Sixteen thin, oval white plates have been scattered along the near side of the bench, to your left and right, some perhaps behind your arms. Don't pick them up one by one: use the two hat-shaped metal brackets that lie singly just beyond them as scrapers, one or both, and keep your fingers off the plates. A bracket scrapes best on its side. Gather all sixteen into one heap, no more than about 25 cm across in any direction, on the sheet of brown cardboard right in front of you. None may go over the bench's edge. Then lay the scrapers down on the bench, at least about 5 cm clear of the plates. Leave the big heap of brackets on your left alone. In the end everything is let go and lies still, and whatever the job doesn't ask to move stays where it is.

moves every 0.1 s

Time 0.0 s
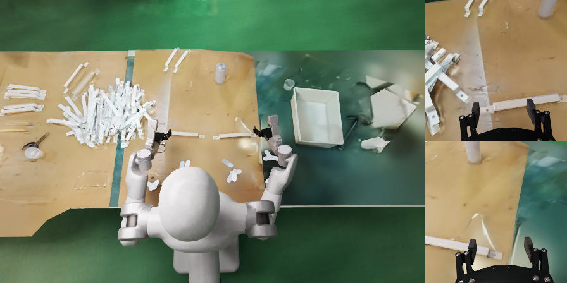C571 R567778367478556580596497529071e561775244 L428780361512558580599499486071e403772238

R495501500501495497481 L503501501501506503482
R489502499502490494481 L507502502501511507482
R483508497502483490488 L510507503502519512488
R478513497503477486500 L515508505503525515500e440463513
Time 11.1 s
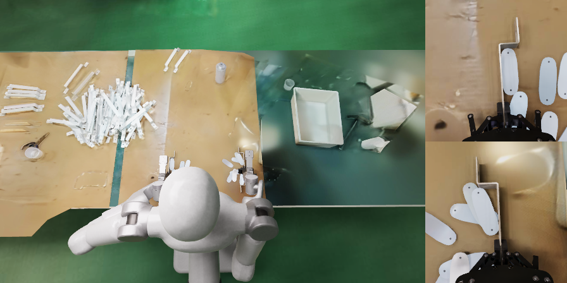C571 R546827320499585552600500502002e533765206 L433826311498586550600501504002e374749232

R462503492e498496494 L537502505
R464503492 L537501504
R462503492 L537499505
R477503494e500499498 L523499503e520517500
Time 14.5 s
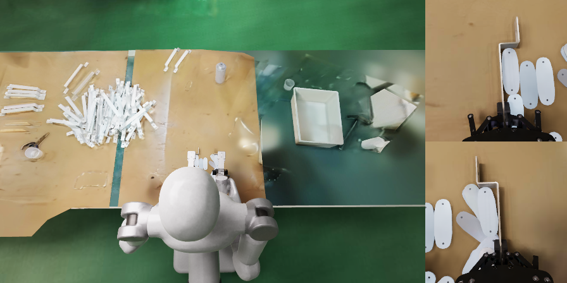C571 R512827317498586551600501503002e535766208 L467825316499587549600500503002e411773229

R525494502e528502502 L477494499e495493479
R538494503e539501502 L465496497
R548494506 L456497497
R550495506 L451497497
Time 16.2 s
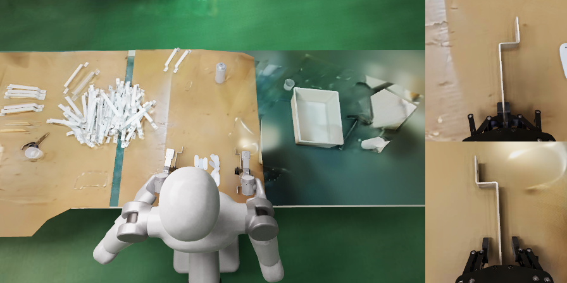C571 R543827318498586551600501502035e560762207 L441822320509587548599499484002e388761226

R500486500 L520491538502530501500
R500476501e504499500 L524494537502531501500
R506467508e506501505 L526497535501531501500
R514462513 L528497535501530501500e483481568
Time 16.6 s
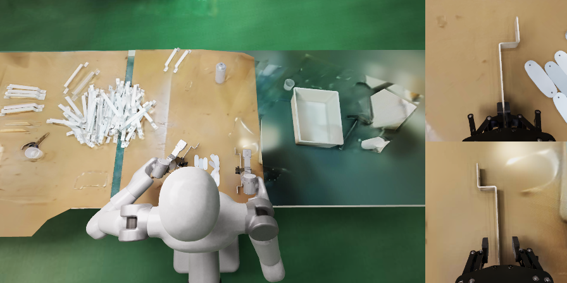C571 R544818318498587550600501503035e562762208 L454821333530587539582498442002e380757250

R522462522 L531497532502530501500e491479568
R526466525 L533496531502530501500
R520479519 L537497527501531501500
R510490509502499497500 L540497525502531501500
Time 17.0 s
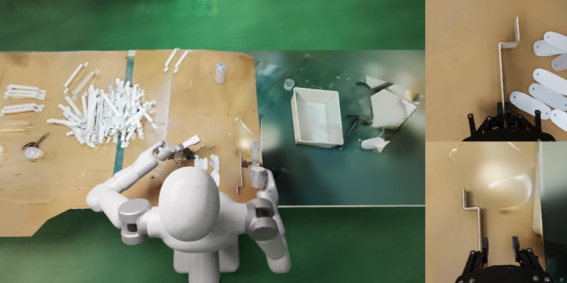C571 R552808325498586551600501502035e570763215 L469821342544587523548498412002e382750275

R500497502e518492505 L542499520502531501500
R500498501e521491505 L543501515501530500500
R502499501 L537504511501525500500
L530508508501520501500
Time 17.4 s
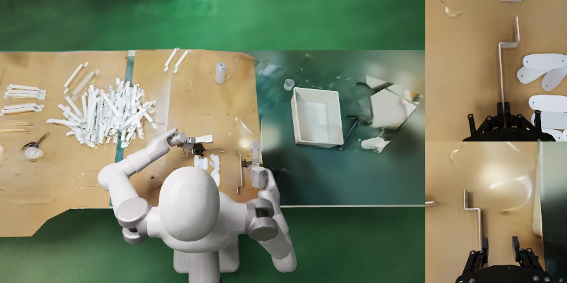C571 R552808325498586551600501503035e575761216 L486823346550586505511499401002e394745293

Re517491505 L518510503501512501500
Re524487507 L509508502500505500500
R503500500 L502505500
hold
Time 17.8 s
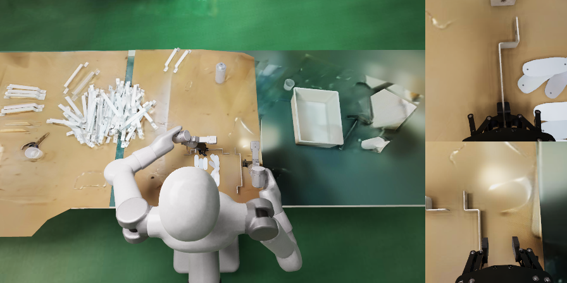C571 R552808325498586552600500503035e579759217 L489826347550586501503499400002e399745297

hold
hold
hold
L500502499
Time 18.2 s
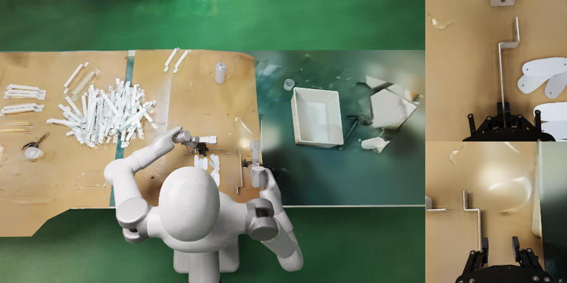C571 R552808325498586552600500503035e580759218 L489826347550586501503499400002e399744297

L500502497
L500502496
L500502493
L499502491
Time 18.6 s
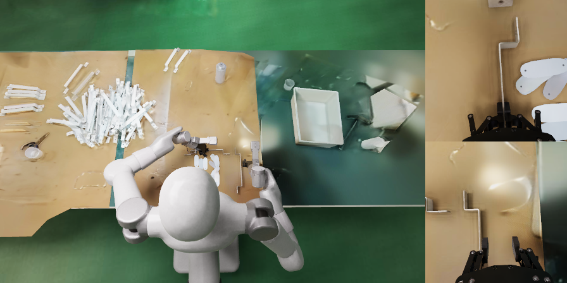C571 R552808325498586551600500503035e580758218 L490826346551586501503500400002e398745296

L499503487
L500505483
L500503477
L500503474
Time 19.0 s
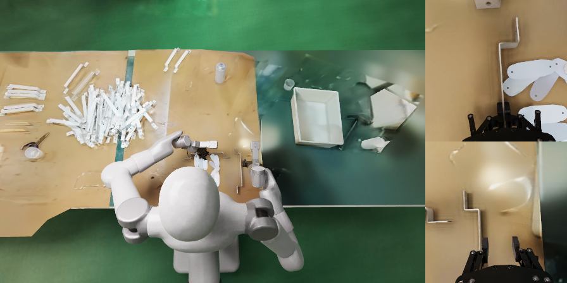C571 R552808325498586551600500503035e580758218 L490826340551586502503500400002e396746294

L499503479
L499505483499501501500
L499507485
L499506485
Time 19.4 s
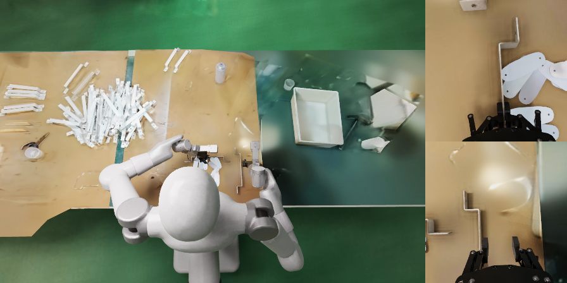C571 R552808325498586551600500503035e580758218 L491826335551586502502501400002e394746292

L497505488
L496505489
L496504489
L497503488
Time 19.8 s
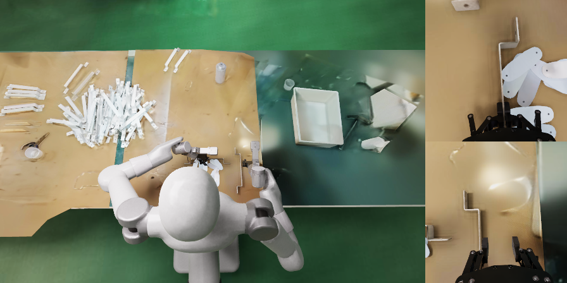C571 R552808325498586551600500503035e580758218 L491826332551586501502501400002e393747291

L498503488
L498503489
L498503492
L498502495
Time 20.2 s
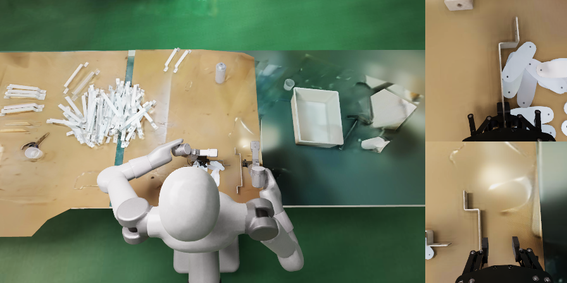C571 R552808325498586551600500503035e580758218 L490826330550586501501500400002e392747290

L498502496
L498503497
L500500500500500500500
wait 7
L500498502
L500496503
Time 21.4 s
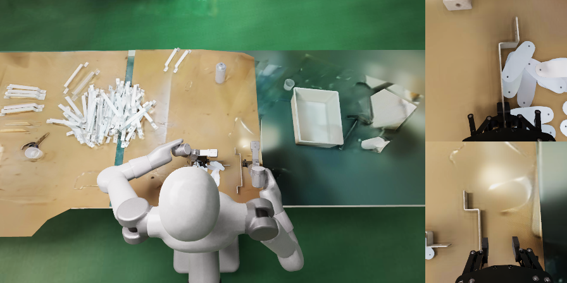C571 R552808325498586551600500503035e580758218 L490826329550586501501500400002e392747290

L499495516
L499494529
L499493544
L499494552
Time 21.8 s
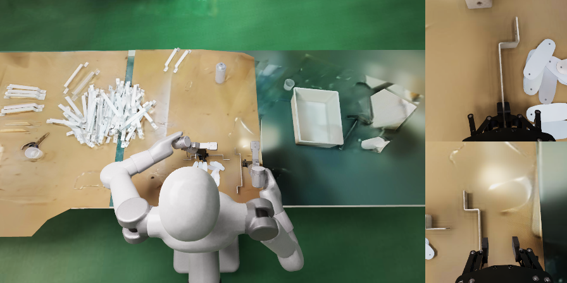C571 R552808325498586551600500503035e580758218 L490825341550587500501499400002e396745295

L499496549
L500498540
L501501524
L501502513
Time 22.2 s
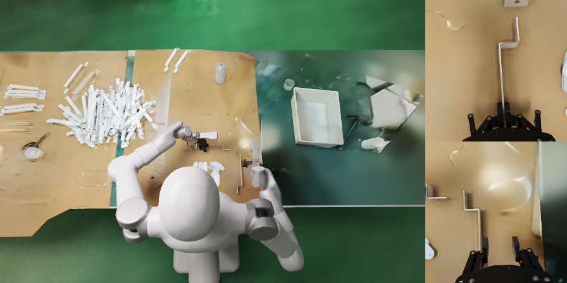C571 R552808325498586551600500503035e580758218 L490825354550587501502500400002e403743300

L501501505
L501499503
L500499502
L500499502
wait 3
L501500500500500500535
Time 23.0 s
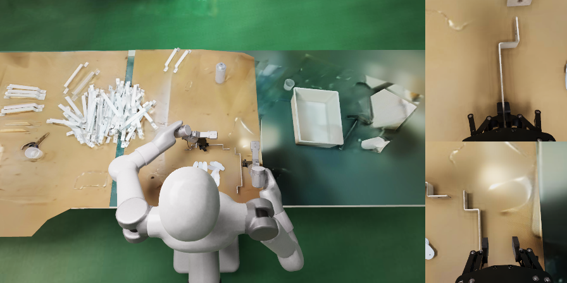C571 R552808325498586551600500503035e580758218 L490826354550586501502500400006e404743301

L501501500500500500535
L500500500500500500526
L499498500500500500508
L499487500
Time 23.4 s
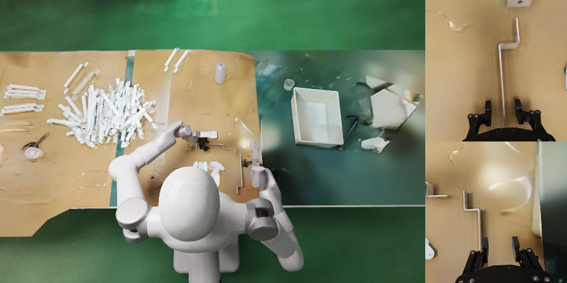C571 R552808325498586551600500503035e580758218 L490825354550587501501500400035e404743301

L499478500
L500468508
L499464514
L499465524
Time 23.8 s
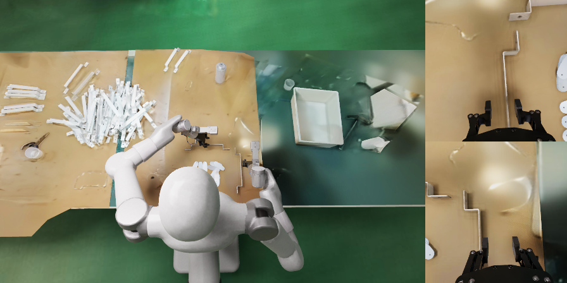C571 R552808325498586551600500503035e580758218 L490813358550587500501500400035e402738303

L498470529
L500483519
L501494507
hold
